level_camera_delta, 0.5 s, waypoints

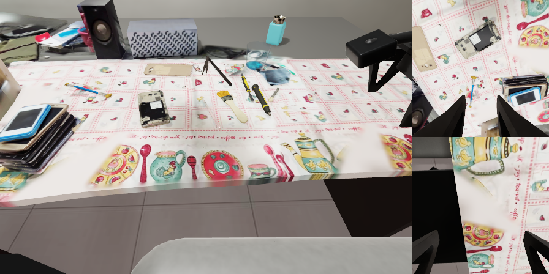R 307 201 274, 2 100 2, 0 -2 100, 89. L -135 41 416, 0 100 0, -25 0 -97, 32. Base. Camera 340, 0 72 69, 100 0 0

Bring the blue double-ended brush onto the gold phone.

L500500500500500500499 B525500500
